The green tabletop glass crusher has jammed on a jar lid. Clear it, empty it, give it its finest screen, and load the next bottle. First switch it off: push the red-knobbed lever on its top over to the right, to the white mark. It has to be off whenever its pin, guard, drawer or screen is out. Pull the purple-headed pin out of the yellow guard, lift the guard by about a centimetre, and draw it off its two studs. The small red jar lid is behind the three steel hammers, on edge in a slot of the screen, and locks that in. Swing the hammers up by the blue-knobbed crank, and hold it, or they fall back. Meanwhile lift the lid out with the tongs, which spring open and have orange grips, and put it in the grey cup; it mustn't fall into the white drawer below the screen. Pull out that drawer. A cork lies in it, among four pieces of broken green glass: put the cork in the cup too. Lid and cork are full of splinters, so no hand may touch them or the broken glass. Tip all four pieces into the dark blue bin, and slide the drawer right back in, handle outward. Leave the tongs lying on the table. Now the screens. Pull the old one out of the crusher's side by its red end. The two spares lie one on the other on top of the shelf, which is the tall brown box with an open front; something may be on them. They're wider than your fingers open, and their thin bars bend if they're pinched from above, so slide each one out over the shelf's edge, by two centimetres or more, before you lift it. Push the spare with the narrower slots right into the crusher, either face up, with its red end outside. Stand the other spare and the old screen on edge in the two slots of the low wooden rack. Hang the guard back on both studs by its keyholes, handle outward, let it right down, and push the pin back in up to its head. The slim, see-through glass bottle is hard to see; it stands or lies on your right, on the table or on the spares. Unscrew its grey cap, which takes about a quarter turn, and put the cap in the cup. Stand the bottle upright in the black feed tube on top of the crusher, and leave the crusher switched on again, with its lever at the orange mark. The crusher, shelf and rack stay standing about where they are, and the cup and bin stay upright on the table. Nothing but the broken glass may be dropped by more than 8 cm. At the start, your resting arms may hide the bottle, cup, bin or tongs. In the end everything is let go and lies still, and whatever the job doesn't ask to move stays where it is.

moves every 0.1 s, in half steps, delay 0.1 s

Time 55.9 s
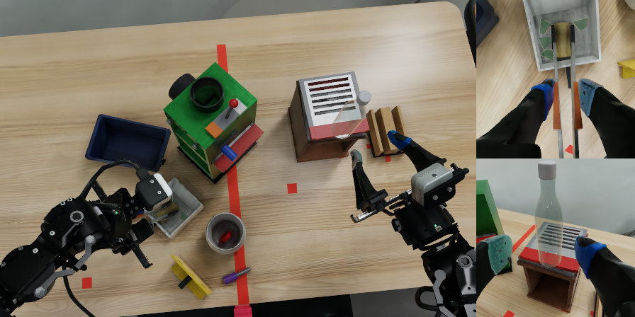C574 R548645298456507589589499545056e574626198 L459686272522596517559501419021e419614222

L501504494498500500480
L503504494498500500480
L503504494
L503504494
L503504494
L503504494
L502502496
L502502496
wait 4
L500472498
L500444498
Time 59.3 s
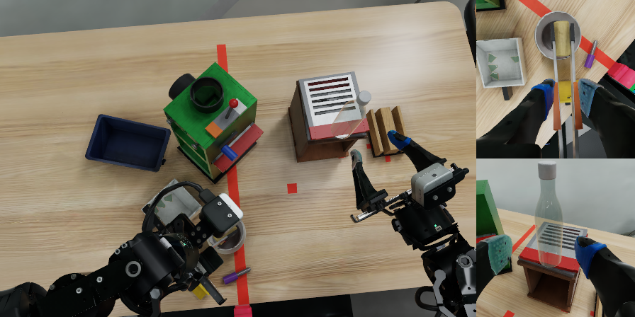C574 R548645298456507589589499545056e574626198 L487666260523596517566497425021e426620227

L496494516
L493494513
L493494513
L495494514
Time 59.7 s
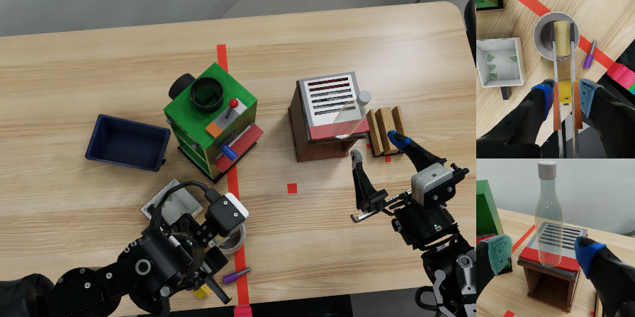C574 R548645298456507589589499545056e574626198 L488666260522596517566498425021e427620230

L495494514
L495496510
L495498506
L498498504
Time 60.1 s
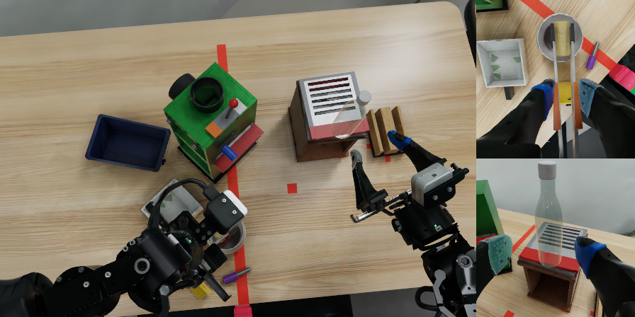C574 R548645298456507589589499545056e574626198 L488666261521596518567499426021e427619230

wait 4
L500518500
L498532498
L497540492
L497528488
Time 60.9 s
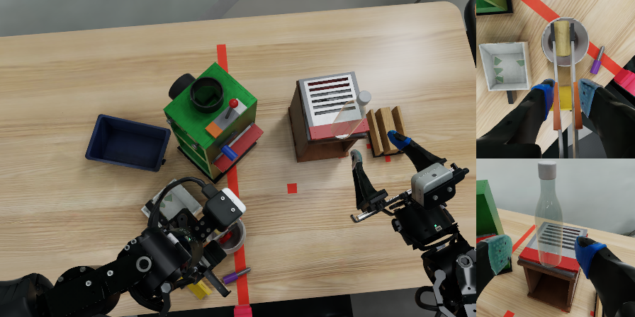C574 R548645298456507589589499545056e574626198 L488669262521596520567501426021e427620230

L499522490
L501522492
L501524490
L501522490
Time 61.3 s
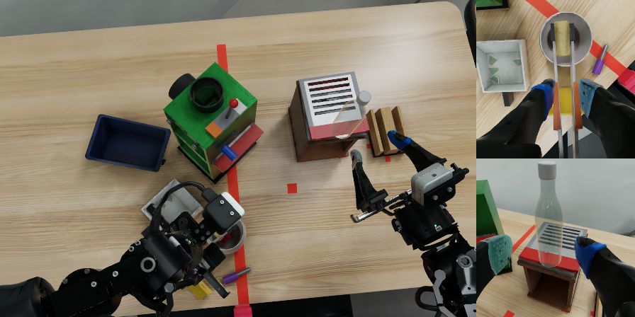C574 R548645298456507589589499545056e574626198 L487673262521596520568501426021e427621228

L501520490e510518485
L503520492e510520483
L505516492
L503510494498500500514
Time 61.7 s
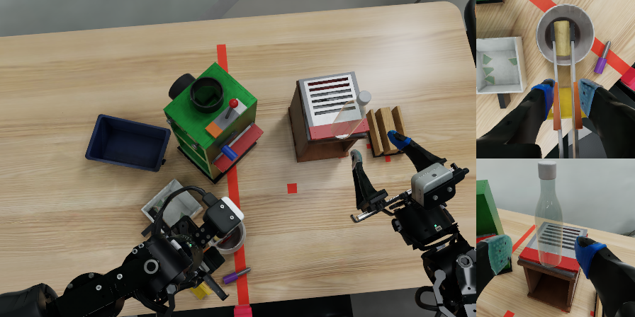C574 R548645298456507589589499545056e574626198 L487676261520596519567501426021e427623226

L504504496498502500506
L504502496
L504502496
L502502496
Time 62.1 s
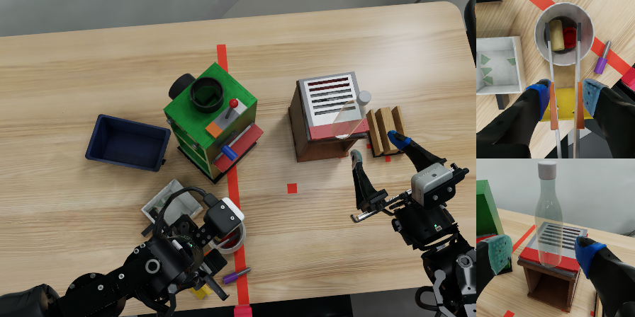C574 R548645298456507589589499545056e574626198 L487677260520596519567500426028e428623226

L502502496
hold
hold
hold
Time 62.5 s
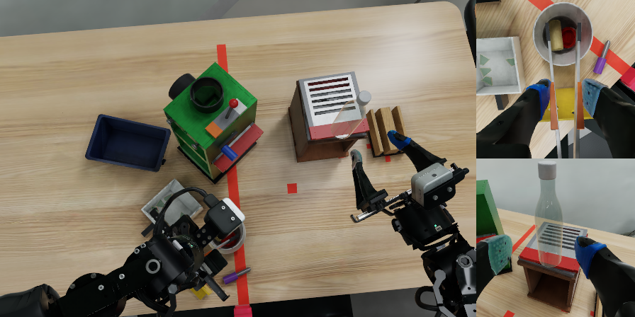C574 R548645298456507589589499545056e574626198 L487677260521596518567500425028e428623226

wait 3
L504470502
L506440505
L492430517514494497500
L474438521526488499500
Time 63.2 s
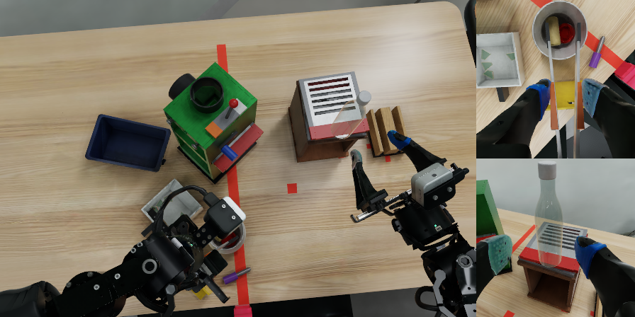C574 R548645298456507589589499545056e574626198 L487673259519597516567499426028e428623227

L452460515532482501500
L450474513534482500500
L443488506530480499500
L443492508530478497500
